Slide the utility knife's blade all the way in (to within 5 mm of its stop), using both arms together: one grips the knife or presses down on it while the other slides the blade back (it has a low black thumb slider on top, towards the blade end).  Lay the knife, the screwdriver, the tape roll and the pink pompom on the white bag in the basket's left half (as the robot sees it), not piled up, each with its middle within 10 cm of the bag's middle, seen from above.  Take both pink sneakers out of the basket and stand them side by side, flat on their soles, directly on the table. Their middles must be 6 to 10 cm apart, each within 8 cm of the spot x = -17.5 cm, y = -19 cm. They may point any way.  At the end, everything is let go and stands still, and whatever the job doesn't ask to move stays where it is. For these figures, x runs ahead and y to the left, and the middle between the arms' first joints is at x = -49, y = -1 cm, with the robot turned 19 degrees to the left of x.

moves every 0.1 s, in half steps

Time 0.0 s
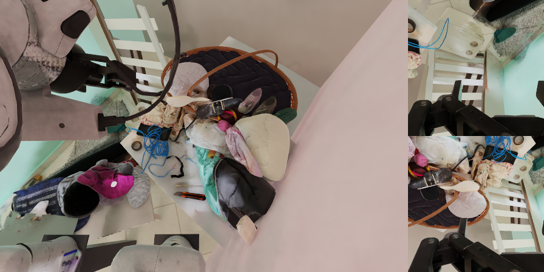C564 R451578316502589546400502500089e463585187 L330647314503588548400503500088e342603164

R511512517496508502500 L522514504496510498460
R521522534492514505500 L545526509492520497460
R541544563487528509500 L583548515483538491461
R557560590483540513500 L616564523479552488476
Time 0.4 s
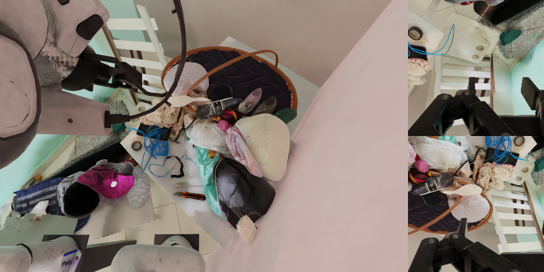C564 R454582319503591542400500507089e463583191 L336651314507590544400504509053e338601167

R568586603477550518500 L639576529473564484490
R575604608474558520500 L651584534471568482500
R569624589472562520460 L654582540469570482500
R561638567472564522460 L652580546469572484500
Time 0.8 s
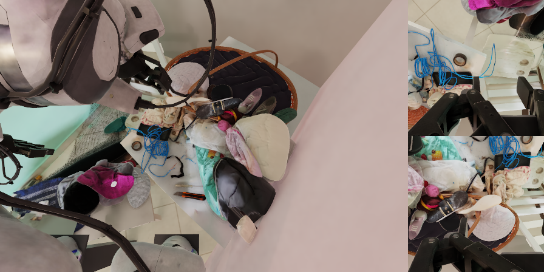C564 R465599333504596527406494535080e462579203 L358664316527593525410515540048e326591182

R549650532474564522460 L650578548469572486500
R537660505474564522460 L650578550469570486500
R527664482476564522460 L650580544469570486500
R522668470476564522460 L647580537471570486500
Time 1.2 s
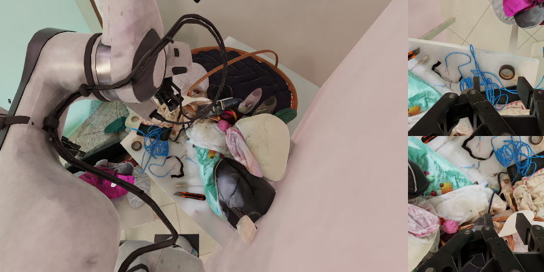C564 R472624334500599510423494564025e461577210 L381676319539592498431530566048e325579210

R519670464478562522467 L646580523475568488500
R519672464478562522484 L647580512479566488500
R519670460478564522493 L654580496497556486500
R519670456476564524500 L659582483513548483500
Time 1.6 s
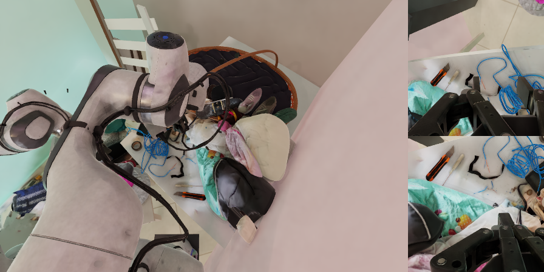C564 R475651328492600498447498584000e461577211 L403690319540589478457539581048e338575233

R518668448481560516500 L660582463526540480500
R520666444485554507500 L658578445532536477500
R517662434488550501500 L653578428534532477500
R512658427492546497500 L646578418534532479500
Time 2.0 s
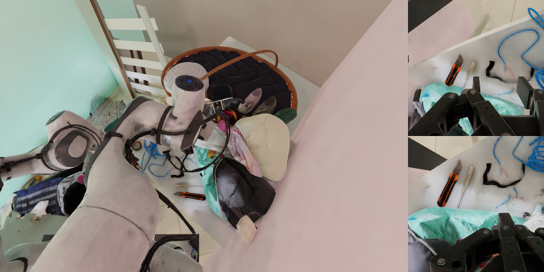C564 R479677319488599490470505595000e460576213 L429702311547587483478530593048e350576239

R510654421494544494500 L642580417534532479500
R511650415493544492500 L640582419533532481500
R509636417495540492500 L631582427533530483500
R510622423495538492500 L626578438531528486500
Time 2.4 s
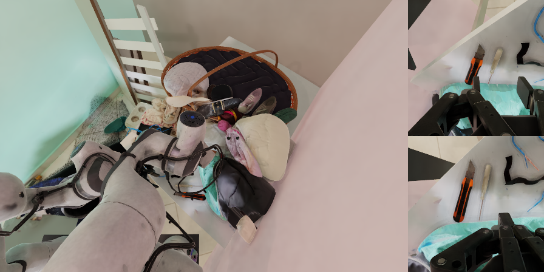C564 R482700306490599488489511599000e459576214 L449713297554583489495516599048e363579240

R509602437495534492500 L617568453527524488500
R508590447498530494500 L607558463525520488500
R507572461498524496500 L590546475521516490500
R504560472498520498500 L575538482517514491500
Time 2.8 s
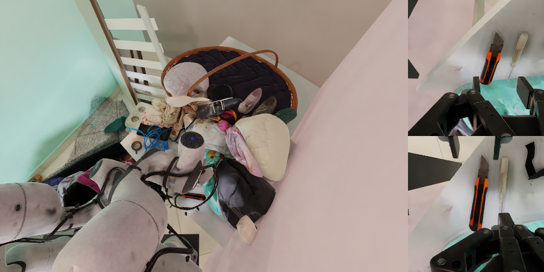C564 R483713297492599487502514599000e459576216 L463722289558581492507505600048e376583242

R501538486498516500500 L550522494512508495500
R500522498500512500500 L530510502508504497500
R498510504500508500500 L519500507506500498500
R498504506502506500500 L512496505506500498500
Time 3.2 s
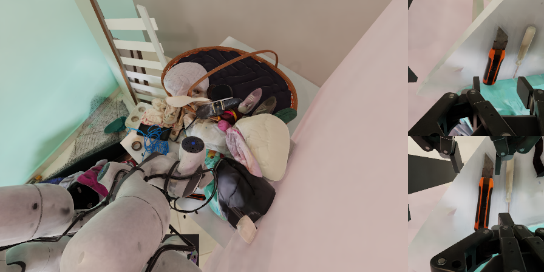C564 R483717295492599486505515599000e460576218 L467725288559581492510503600048e380585243

R498502506502506500500 L510496503
R498502506502506502500 L508496503
R498502504 L508496501
R500502502 L506498502
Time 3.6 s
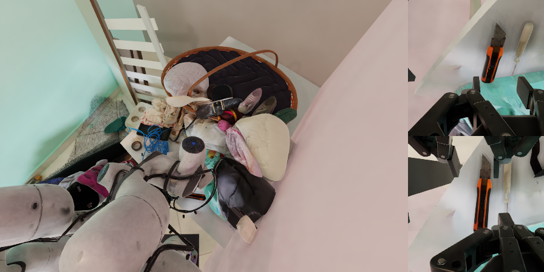C564 R483717296491599487507514599000e459576218 L468724288559580494510501600048e380585243

hold
hold
hold
hold
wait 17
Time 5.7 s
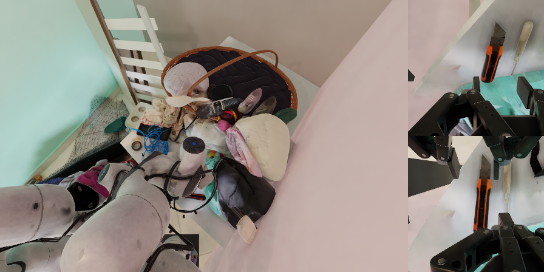C564 R483717296491599487507514599000e459576219 L469724288559580494510500600048e380586243

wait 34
L508520499500502498500
L516538501500504496500
L528564502500506494500
L539586505497508492500
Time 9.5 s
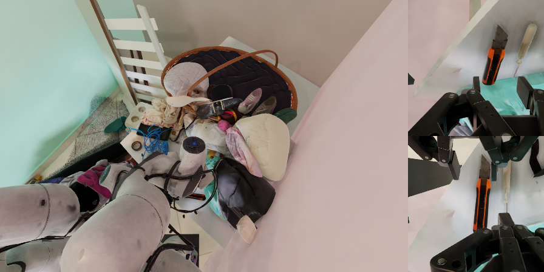C564 R483717296491599487507514599000e459576219 L470728288561579494511500599048e383588244

L541588509497508492500
L539584513498506494500
L533564513498504494500
L529544510
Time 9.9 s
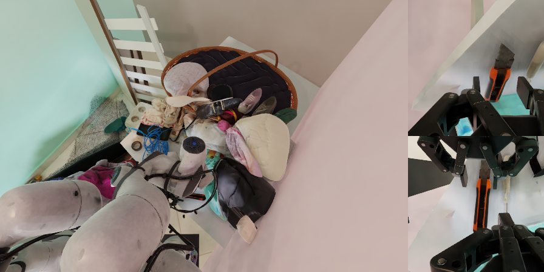C564 R483717296491599487507514599000e459576219 L474739288562578491514500599048e392594248

L523528508
L520520504
L514512503
L510508501
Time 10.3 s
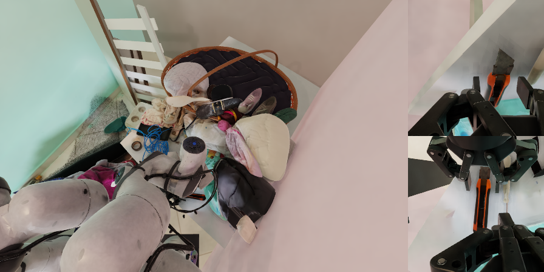C564 R483717296491599487507514599000e459576219 L476742289562578491514500599048e394597249

L508506499
L508506499
L508506499
L506506502
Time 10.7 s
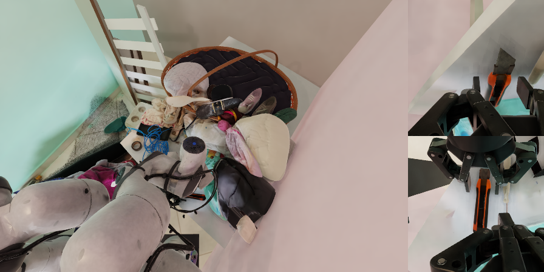C564 R483717296491599487507514599000e459576219 L476742289563577491514500599048e395597250

L502504502500500498460
L502502502500500500460
L502500498500500500460
L502498496500500500468
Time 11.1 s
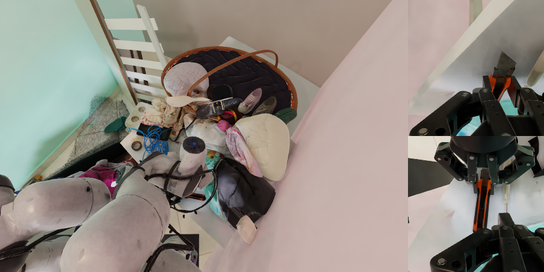C564 R483717296491599487507514599000e459576219 L477743289563577491514500599026e395598250

L500498496500500500475
L500498498500500500475
L498498500500500500475
hold
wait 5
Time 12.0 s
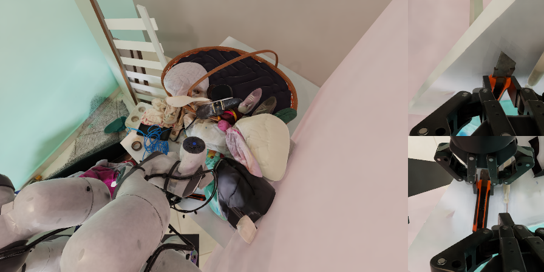C564 R483717296491599487507514599000e459576219 L477743289563577490514500599026e395598251

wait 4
R486506499500500504500 L482498501
R472510496503500508500 L466496505
R451518494503502512500 L439496511
R441524489503502516500 L413496513
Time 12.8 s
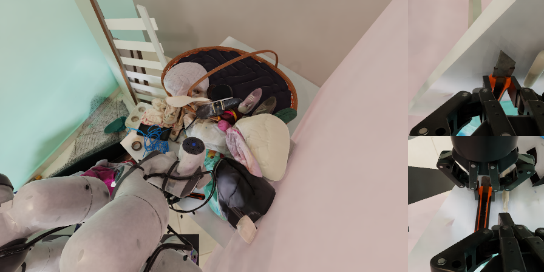C564 R480717296487598488507513599000e460576218 L476743290563577491514500599026e395598251

R437530485503500516500 L395496514
R437532485505500518500 L385494511
R439538487505500516500 L392496507
R443542486505502516500 L402496500
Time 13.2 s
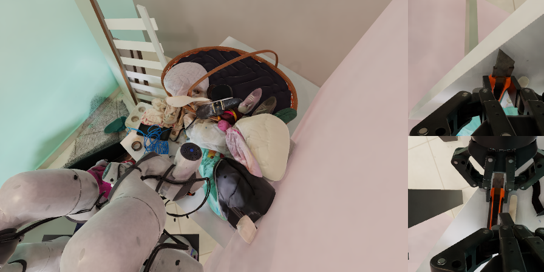C564 R469720295477597489506512599000e461576218 L463743294564577492513499599026e390595253

R447550486505502516500 L423496494
R451554488505502516500 L437496491
R461558487505502514500 L455496490
R467562489503502512500 L467496489
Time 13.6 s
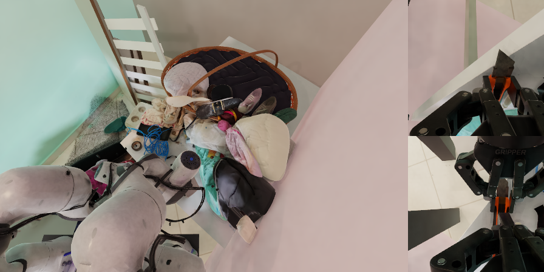C564 R459725294466594493506510599000e464575223 L455743296564576493513499599026e387593254

R477556490503500508500 L475496488
R485552491500500506500 L479496488e497492484
R494544494 L479496488e499492484
R496536500 L481496487
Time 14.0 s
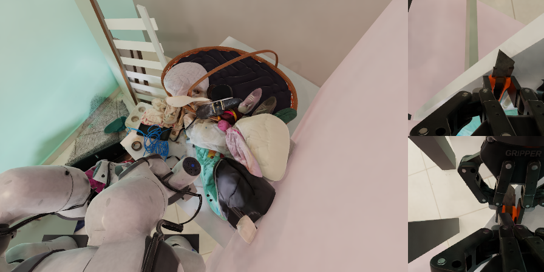C564 R454731292460592494505509599000e466575232 L453743295564576492514499599026e386593253

R498534504 L487496487
R496532504 L495496488
R496532502 L502496494
R498534502 L506496498
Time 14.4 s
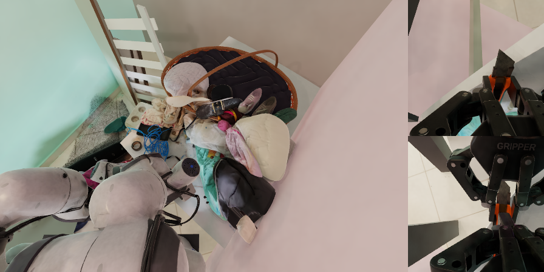C564 R452734293459591494506509599000e467576237 L451743294563577490515500599026e386592252

R502528500500500494500 L508496501
R506524500500500494500 L508496503
R508518499500500494500 L506496506
R508514499500500494500 L507496508
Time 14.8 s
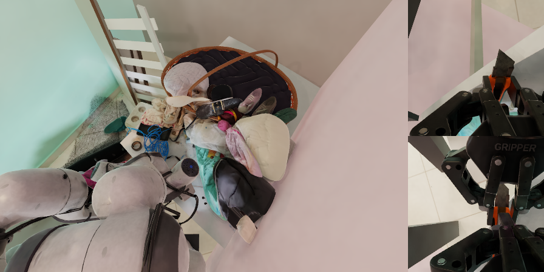C564 R451735293459591494506509599000e467576240 L451743293563577490515501599026e386592252

R508512499502500494500 L505496508
R508512499502500494500 L506498506
R506512498 L504498506
R504510496 L504500504
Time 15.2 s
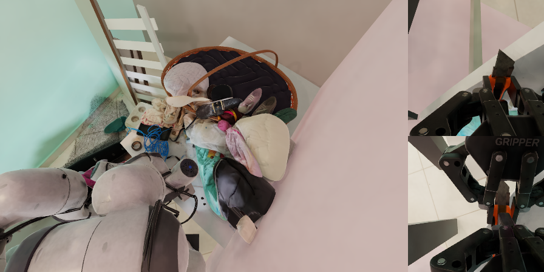C564 R452737293461592495506508599000e467576241 L452742294563577490514501599026e386592252

R502506496 L504502504
hold
hold
hold
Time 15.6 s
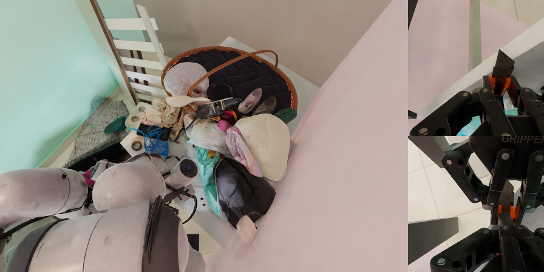C564 R452737292462592494506509599000e466576243 L452742294563577490514500599026e386592252

hold
hold
hold
hold
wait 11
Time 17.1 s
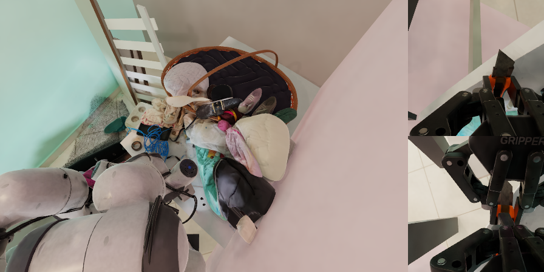C564 R452737293462592494506509599000e466576243 L452743294563577490514500599026e386592252

hold
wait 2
R500502500
R500510500
R500518500
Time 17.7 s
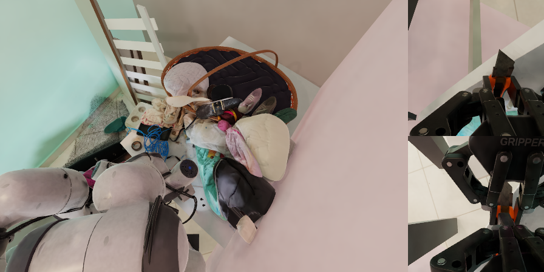C564 R452737293461592495506508599000e466576243 L452743294563577490514500599026e386592252

R502524498
R502528496
R501530492
R505532490494498496500
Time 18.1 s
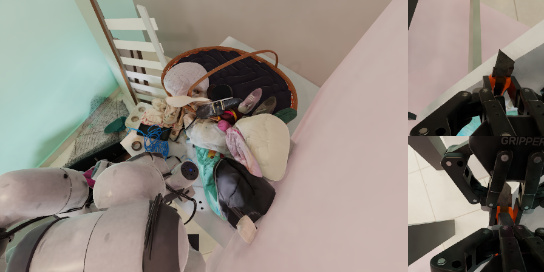C564 R452738293461592497507506600000e466577243 L452743294563577490514500599026e386592252

R509532489494498496500
R519532488494498496500
R529532486494498498500
R539532483494498498500
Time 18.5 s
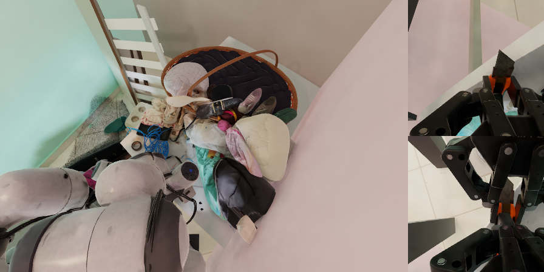C564 R453739292461592496506506600000e467577245 L452743294563577490515501599026e386592252

R551532482
R561532479494500498500
R566532477494500498500 L496498500
R560532477492500497500 L496498498
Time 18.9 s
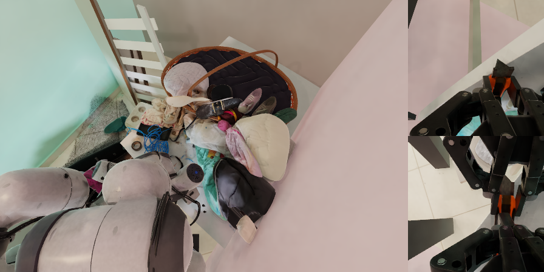C564 R456739292460592498506505600000e468577245 L453743294563577490515500599026e387592252

R558528477492498495500 L496498498
R556526477492496495500 L496498498
R556520477491496493500 L496498498
R554514478492498495500 L496498498
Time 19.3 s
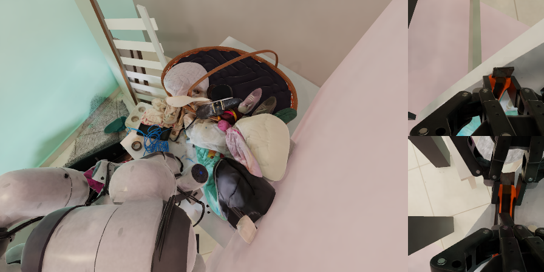C564 R460739292459591498506505600000e469577245 L453743294564577490515501599026e387592252

R554512478492498495500 L496498498
R554512478492500495500 L496498498
R553512480491502493500 L492498501
R549512480493504492500 L490500501
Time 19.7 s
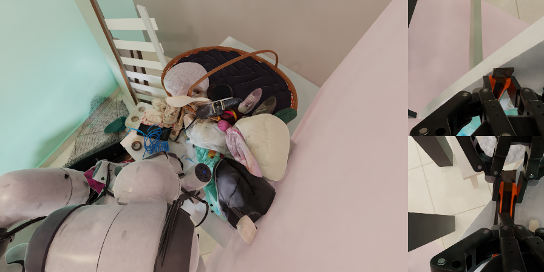C564 R462739291459591496504506600000e470577245 L454742294564576490515501599026e387592252

R547514482493504492500 L488500503
R545514482493504491500 L486500503
R545514482493504491500 L486500503
R500500500500500500500 L486500503
L486500503
L486500503
